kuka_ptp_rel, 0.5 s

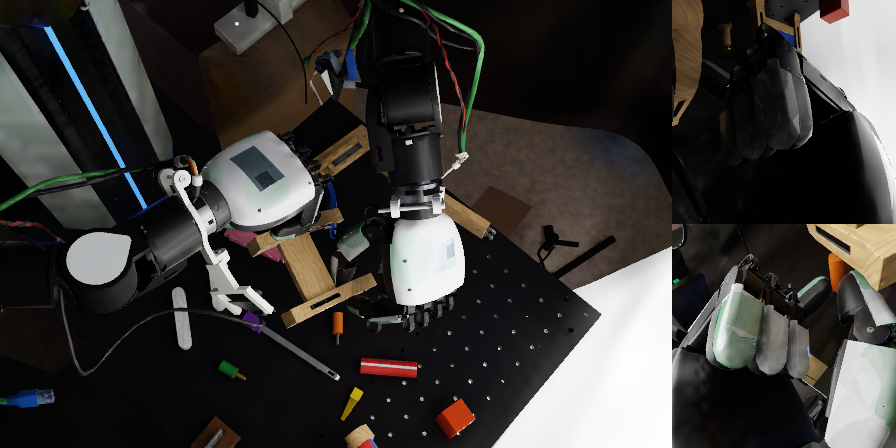R joints -6 -61 57 -95 36 21, 359 8 193, -45 40 -80, -31 -91 -28, 7, tips 39 87 67, 39 56 71, 24 75 5, 40 72 -8, 55 70 -20. L joints 9 -76 77 15 24 10, 479 -2 140, -40 -72 -57, 92 -30 -27, 14, tips 19 -91 79, 18 -50 80, 14 -73 18, 31 -73 7, 48 -74 -3. Camera 647 -201 913, -28 30 -91, 73 68 0

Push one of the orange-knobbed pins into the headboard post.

R: PTP_REL {A1 -0.08, A2 -0.56, A3 1.71, A4 0.23, A5 1.11, A6 -0.33}
R: GRIP(0.0)
L: GRIP(0.0)
